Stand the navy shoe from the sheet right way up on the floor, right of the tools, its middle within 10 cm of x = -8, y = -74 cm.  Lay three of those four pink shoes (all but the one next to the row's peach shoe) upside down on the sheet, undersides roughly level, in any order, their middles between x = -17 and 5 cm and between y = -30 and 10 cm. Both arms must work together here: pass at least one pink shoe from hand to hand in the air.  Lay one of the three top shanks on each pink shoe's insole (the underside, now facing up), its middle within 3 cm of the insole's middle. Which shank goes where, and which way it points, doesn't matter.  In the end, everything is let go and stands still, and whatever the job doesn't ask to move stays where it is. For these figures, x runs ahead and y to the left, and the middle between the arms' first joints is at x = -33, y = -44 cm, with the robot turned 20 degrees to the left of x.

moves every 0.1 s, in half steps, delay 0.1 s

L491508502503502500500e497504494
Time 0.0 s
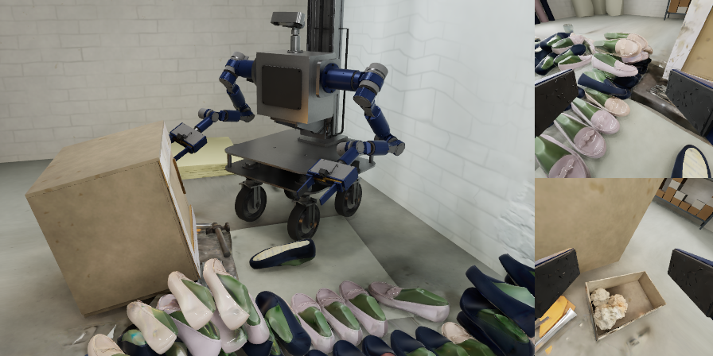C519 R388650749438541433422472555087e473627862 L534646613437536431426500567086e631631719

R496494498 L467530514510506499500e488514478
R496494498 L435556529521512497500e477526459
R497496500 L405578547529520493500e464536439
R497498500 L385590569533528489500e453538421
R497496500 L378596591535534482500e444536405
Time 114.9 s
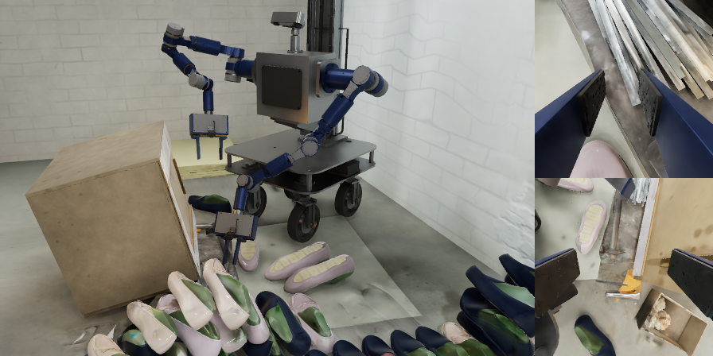C519 R441642711504590456408486463086e393533786 L465716629484583446405502531027e540618677

hold
hold
hold
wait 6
L504500499
L509502498
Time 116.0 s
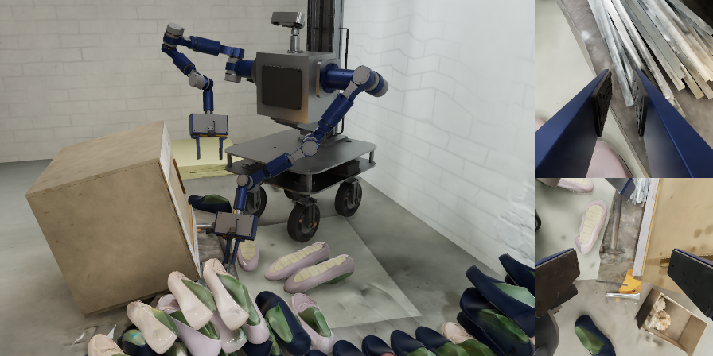C519 R441642711504590456408486463086e393533786 L465716629484583446405502531019e541618677

L506502500
L507504499
L506504497
L504502499
hold
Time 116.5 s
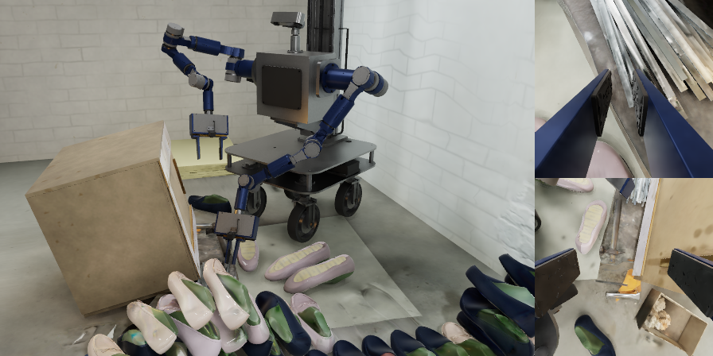C519 R441642711504590456408486463086e393533786 L465716628484583446405501530019e542620676

hold
hold
L503500497500500500521
L506500497500500500521
L507502499500500500507
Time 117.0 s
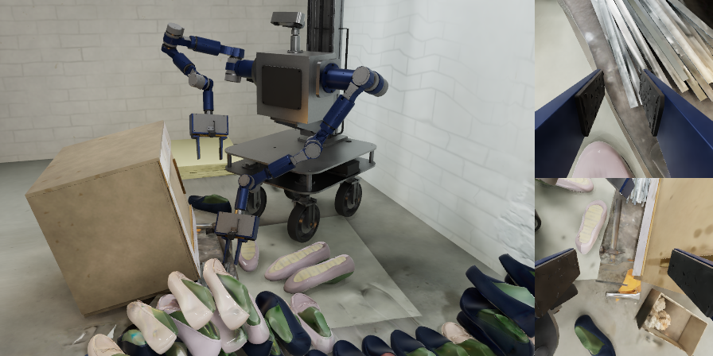C519 R441642711504590456408486463086e393533786 L466716628484582446405501531036e543621676

L503502500
hold
L500502500
hold
hold
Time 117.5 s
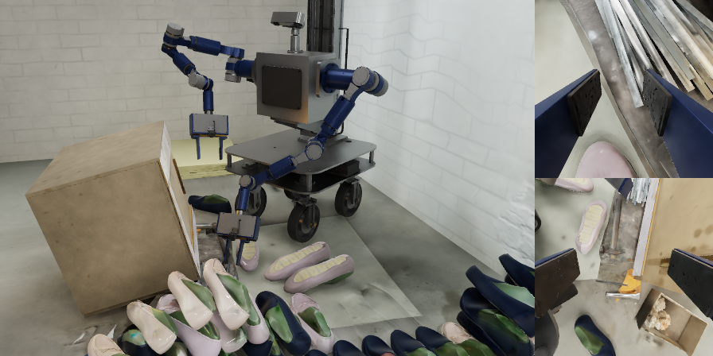C519 R441642711504590456408486463086e393533786 L467716628484582446405501531040e544622676

hold
hold
L500502500500500500476
L500502500500500500476
L500500500500500500491
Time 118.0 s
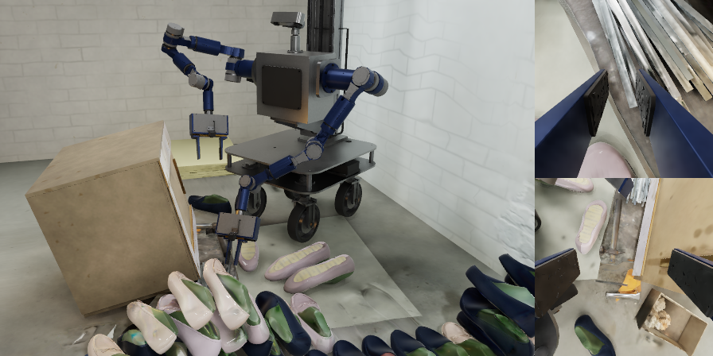C519 R441642711504590456408486463086e393533786 L466716628483582446405501531019e544622676

hold
hold
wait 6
L503500500500500500494
L506500497500500500494
L506500497
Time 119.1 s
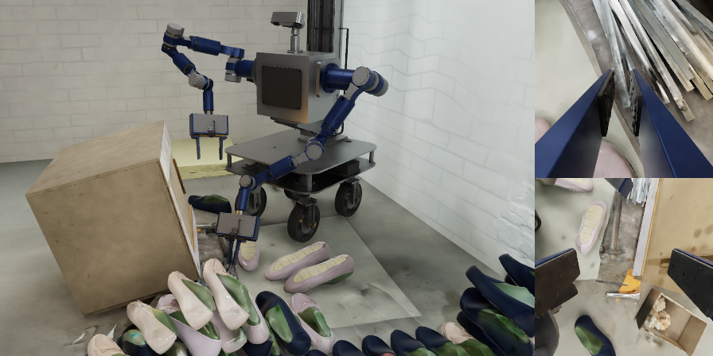C519 R441642711504590456408486463086e393533786 L467716628483583446405501530013e544622676

hold
hold
hold
L500504500
L500506500
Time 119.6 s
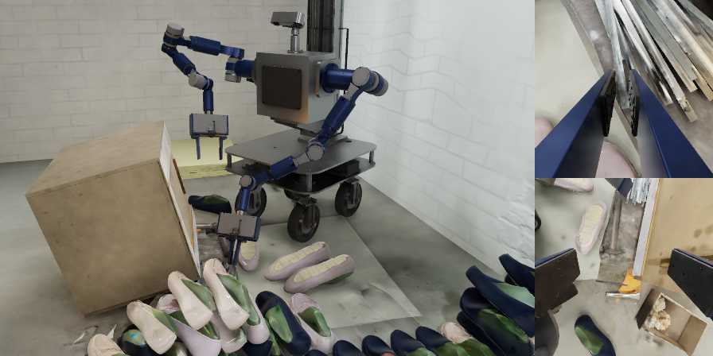C519 R441642711504590456408486463086e393533786 L467716627484583446405501531012e545623676

hold
hold
hold
hold
L499500501501500501495
L499500501501500501495
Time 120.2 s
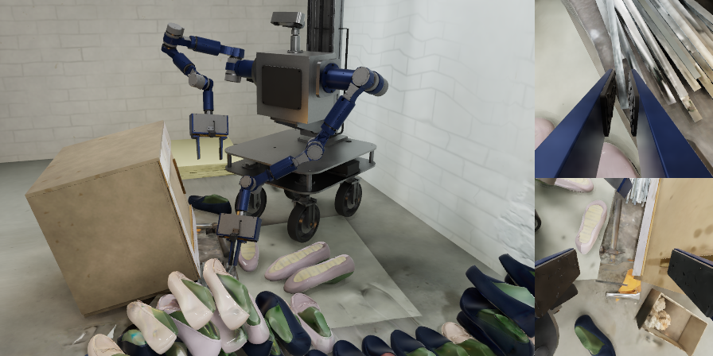C519 R441642711504590456408486463086e393533786 L467717627484583446405502531010e545622676

L500500500500500500495
L500500500500500500495
L500500500500500500495
L500498500500500500508
hold
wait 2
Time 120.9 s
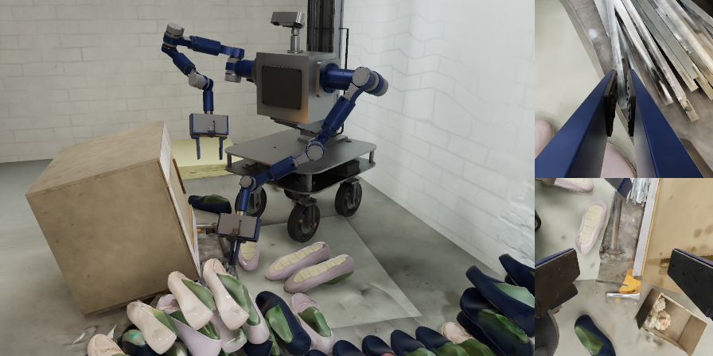C519 R441642711504590456408486463086e393533786 L467717628483583446405501531008e545623676

hold
L508476500509496498490
L518450502517494495492
L532450506524492494493
L536456508529494493493
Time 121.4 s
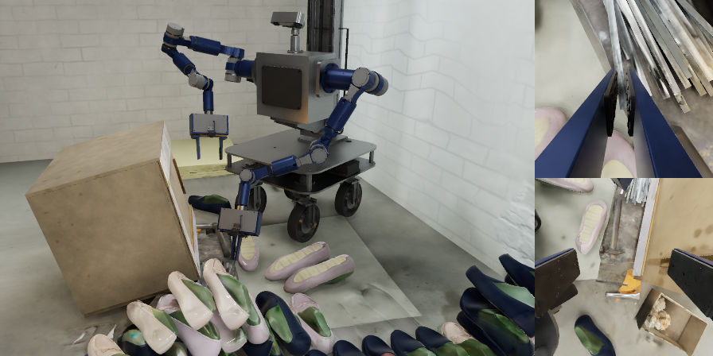C519 R441642711504590456408486463086e393533786 L470710628487587453404501528008e549625675

L539452508523506493493
L542448508516518494493
L546450509513524494493
L549452512512528495493
L546448512510530496493
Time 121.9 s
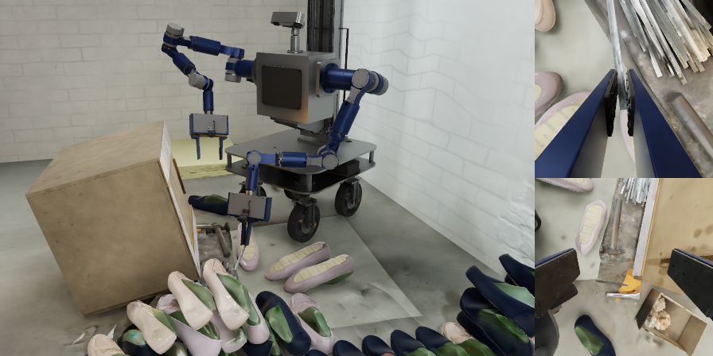C519 R441642711504590456408486463086e393533786 L480696630488595470409501541008e558630670

L546448512512530495493
L525472507506516497493
L507494502
hold
hold
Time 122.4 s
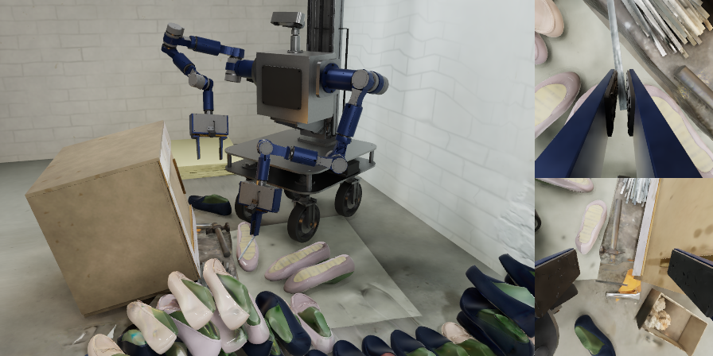C519 R441642711504590456408486463086e393533786 L488688632486596478417501555008e566632666

hold
L502502496500502500493e504500496
L508508485496508501493e519504485
L517514474491514502493e543508472
L527522465488522505493e563508462
L536526462486530505493e582506453
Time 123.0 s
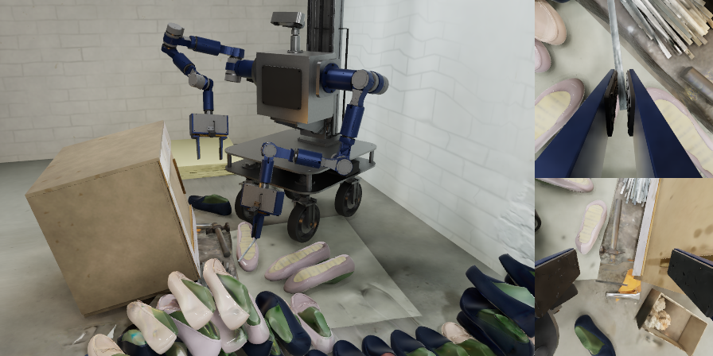C519 R441642711504590456408486463086e393533786 L490690628482595475421502561008e572633662

L548530467486534502493e595498447
L556532479487540501493e605490443
L565534495490546501493e614478441
L577534511493548498493e616464441
L586532527497548497493e615452442
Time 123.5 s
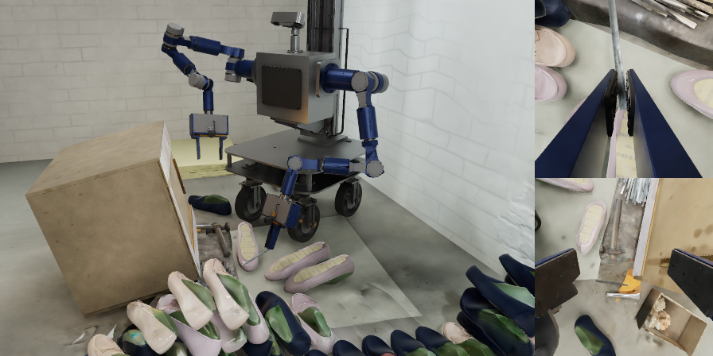C519 R441642711504590456408486463086e393533786 L503698624470591473448508585008e598630648

L595530543502548496493e608440446
L604526549505544493493e597432450
L603518561507542493493e584428456
L602512562510536493493e571428463
L593506556512528492493e557432470
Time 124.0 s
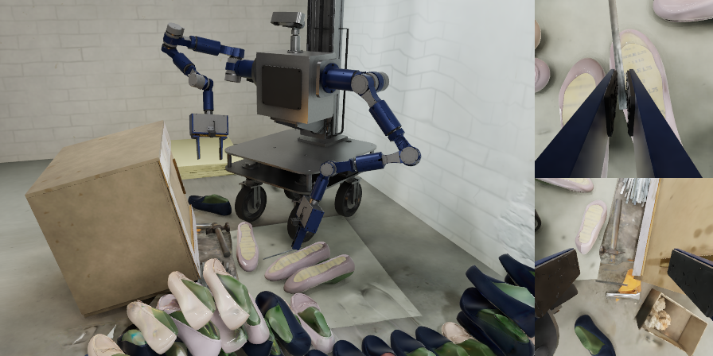C519 R441642711504590456408486463086e393533786 L528704637465593491488505599008e623614635

L578500551510522493493e541442477
L557498540507516496493e531456483
L536498522506510497493e516472491
L514500509e507488496
L503500500
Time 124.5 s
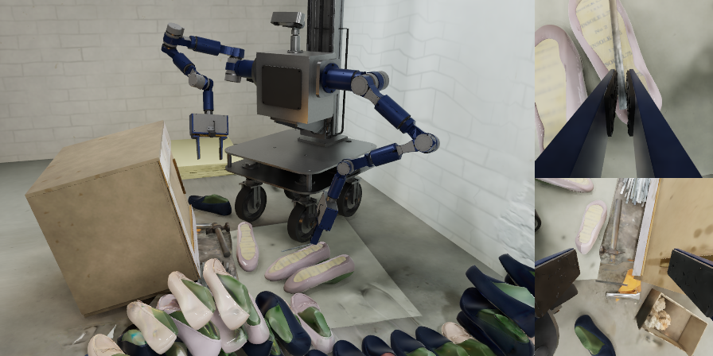C519 R441642711504590456408486463086e393533786 L543705647469595503504498600008e632603630

hold
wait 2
L499514499e500508506
L496540493497500503493e496522514
L495546491e496524514
L497524497e498512507
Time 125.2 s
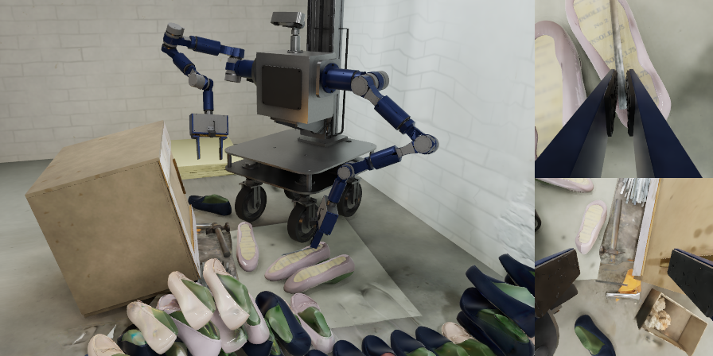C519 R441642711504590456408486463086e393533786 L543711646468595503504499600008e632604631

L497504500
L504512502
hold
L503512500
L503512500
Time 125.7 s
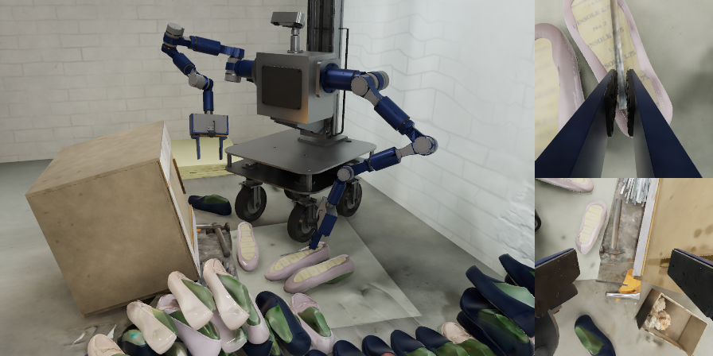C519 R441642711504590456408486463086e393533786 L543711646467594503504499600008e632605632

hold
hold
hold
L500498500500500500517
L500496500500500500517
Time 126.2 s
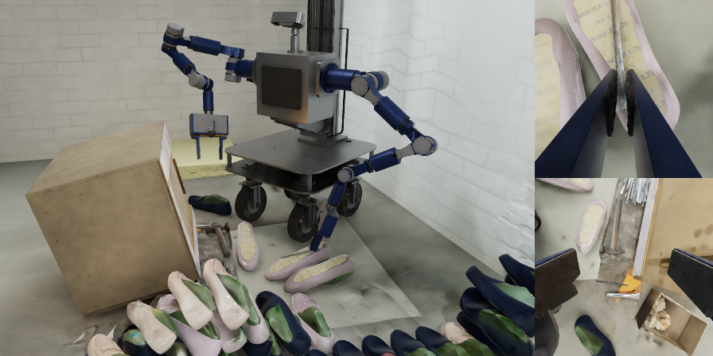C519 R441642711504590456408486463086e393533786 L543711646467595502504499600016e632606632

L489460497499496501508
L478426493498492504500e518502514
L460418488497488506500e513520523
L455424489497482506500
L469454493498490504500
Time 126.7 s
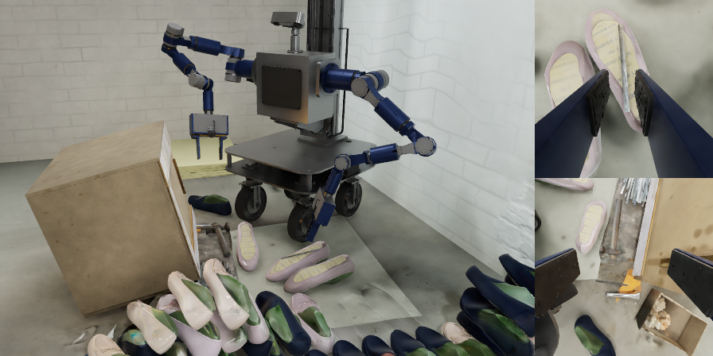C519 R441642711504590456408486463086e393533786 L537697645465594499497501600024e633607634

L492490497e498510507
Le502508509
hold
hold
hold
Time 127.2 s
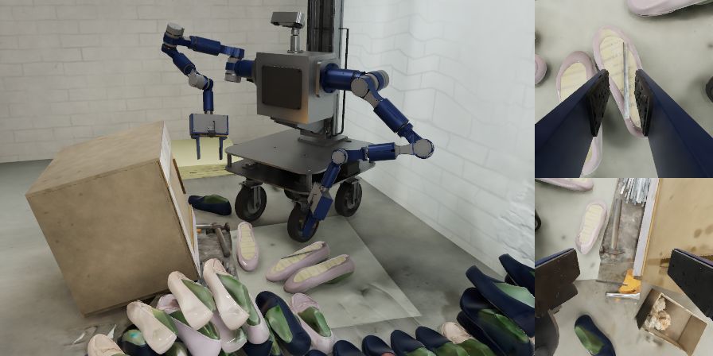C519 R441642711504590456408486463086e393533786 L534693643464593497494501600024e631610635

L489504491499496501500e494510505
L455514471495484507500e473530511
L412522447492472512500e444554518
L374522435489466518500e414566524
L341510434490462522500e385568528
L323492441493462525500e365560530
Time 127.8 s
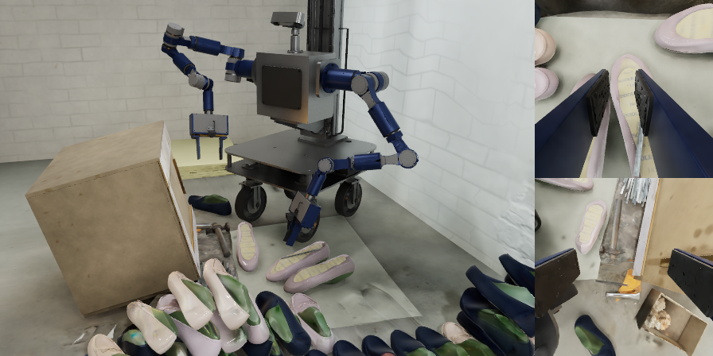C519 R441642711504590456408486463086e393533786 L514698632458589483472505596024e618620639

L320476455493466525500e360542530
L336464473492474524500e368524527
L366458486493482519500e394510523
L418470496497490511500e434502516
L470486500500496506500e476500506
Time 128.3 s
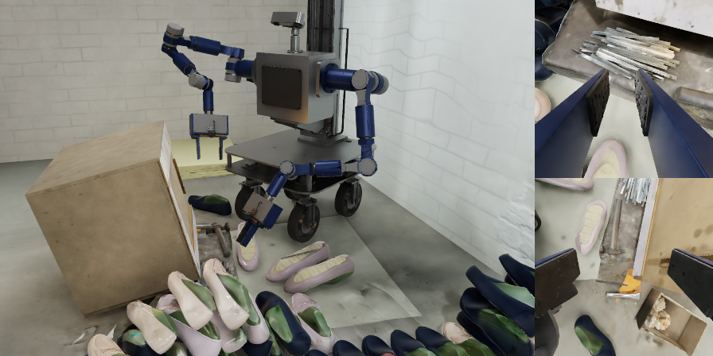C519 R441642711504590456408486463086e393533786 L474692623447578466448502586024e588629646

L493494501
hold
hold
hold
L499504499500498500500e494500503
L492512494500492500500e483502508
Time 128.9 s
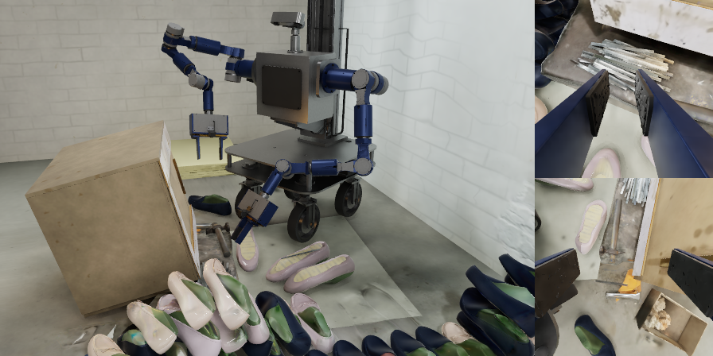C519 R441642711504590456408486463086e393533786 L471690623446577465447502585024e584629647

L484524488500486500500e468504515
L478532485500482500500e456504523
L474536486499478501500e448502528
L470540487499476501500e437500532
L466538493499476501500e433496536
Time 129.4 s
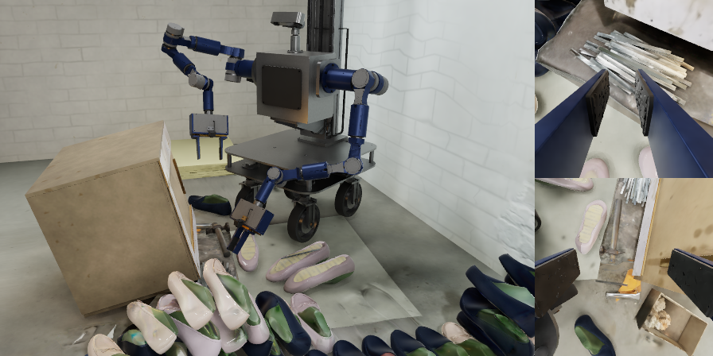C519 R441642711504590456408486463086e393533786 L468700619453577456434502575024e575629652

L466534498497476503500e431492540
L467528503496478504500e433490542
L470522508496482504500e436486542
L471518513494484503500e438482539
L475512514496486504500e446482535
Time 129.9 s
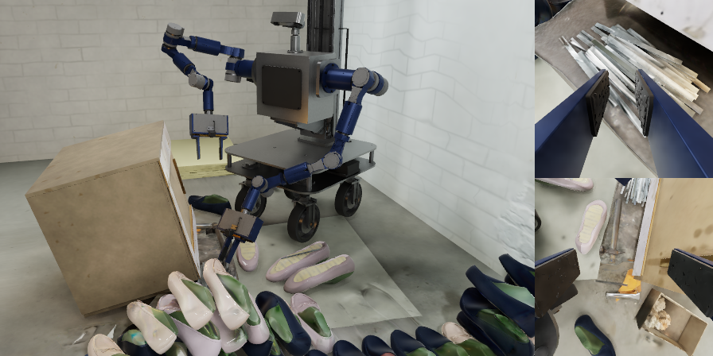C519 R441642711504590456408486463086e393533786 L460709619463574444418502558024e558627663

L479506516497490503500e457484530
L485504513499494501500e469486522
L488500508e482492513
L496500501e494498505
hold
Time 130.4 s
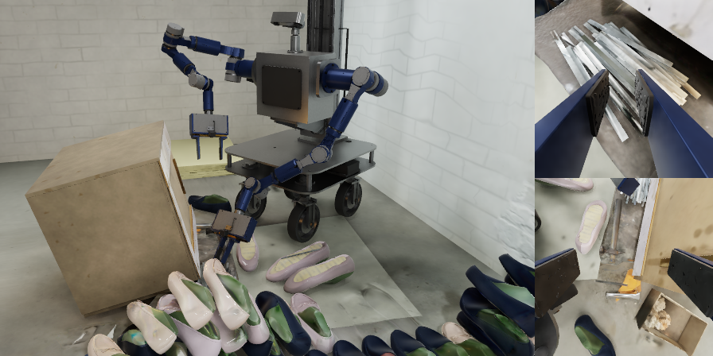C519 R441642711504590456408486463086e393533786 L456710622464572441415502553024e549624668

hold
hold
hold
L501506501499500501540
L501510501499500501540
L500510500500500500537
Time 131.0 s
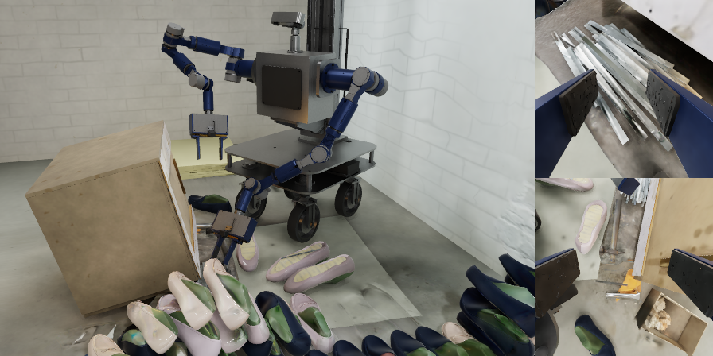C519 R441642711504590456408486463086e393533786 L456710621464572441415501553055e549624669

L497506500500500500520e495502521
L499506501500500500506e495504524
L500508503
L499506501
L500506500
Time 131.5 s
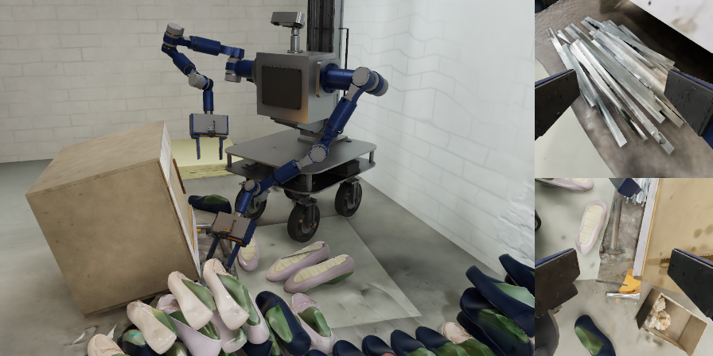C519 R441642711504590456408486463086e393533786 L456712622464572441415502553083e548624672

hold
hold
hold
hold
L500504500
L500508500
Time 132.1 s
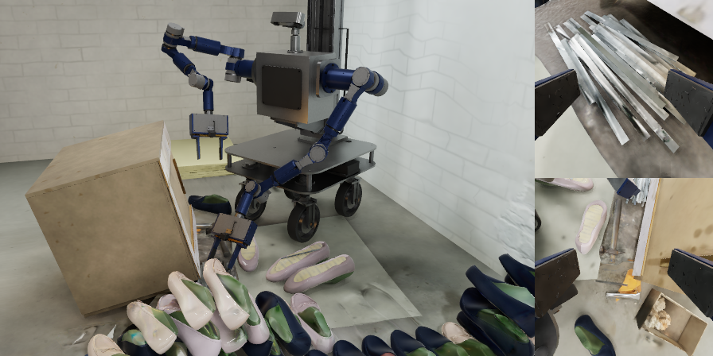C519 R441642711504590456408486463086e393533786 L456713622464572441415502553083e547623672

L500504500
hold
hold
hold
hold
L500500500500500500460
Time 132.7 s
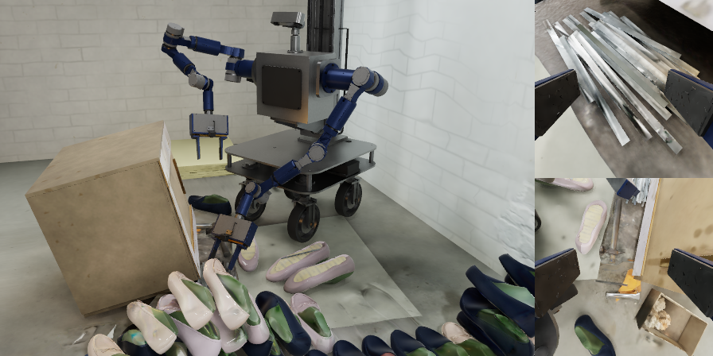C519 R441642711504590456408486463086e393533786 L456714622464572441415501553083e547623672

L500500500500500500460
L500500500500500500474
L500500500500500500487
L500500500500500500494
hold
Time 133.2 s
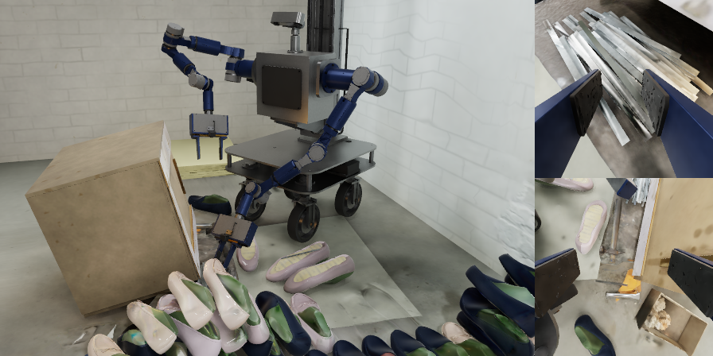C519 R441642711504590456408486463086e393533786 L456714622464572441415501553037e547623672

hold
hold
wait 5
L500500500500500500482
L500500500500500500482
L500500500500500500492
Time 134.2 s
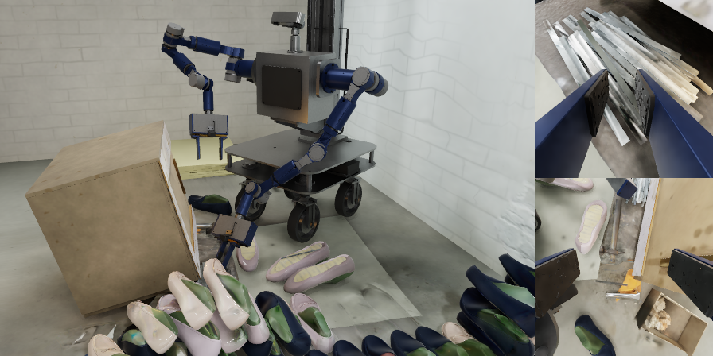C519 R441642711504590456408486463086e393533786 L456714622464572441415501553020e547623672

hold
hold
hold
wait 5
L500490500500500500534
L500482500500500500534
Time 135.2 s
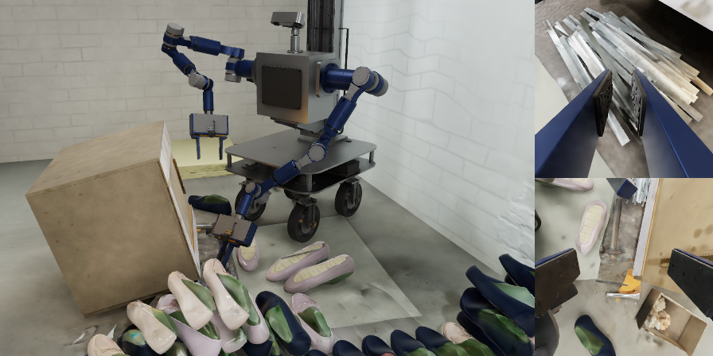C519 R441642711504590456408486463086e393533786 L456714622464572441415501553028e547623672

L510488502504494496513
L517490504509486495500
L512494505507488496500
L511502506506492497500
L510504505504494499500
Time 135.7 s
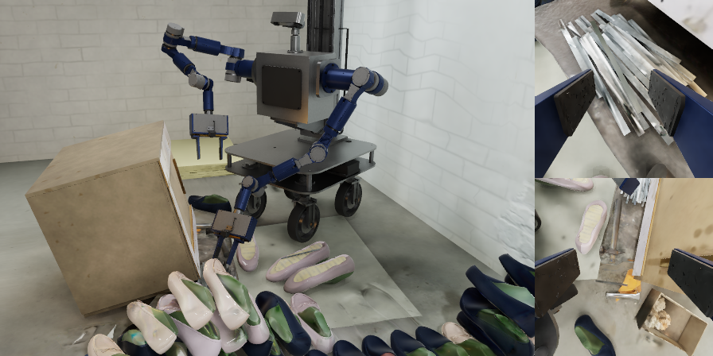C519 R441642711504590456408486463086e393533786 L459711623470575442412501547051e548624673

L506502500
L501504499
L500508500
L500506500
L499506501
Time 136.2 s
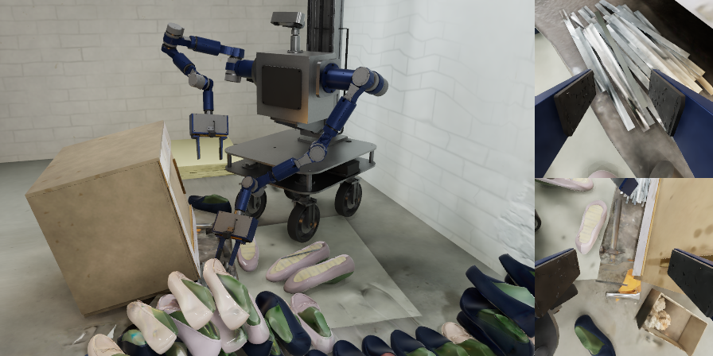C519 R441642711504590456408486463086e393533786 L460712623472577442411502545051e547623673

L500508500
hold
hold
hold
hold
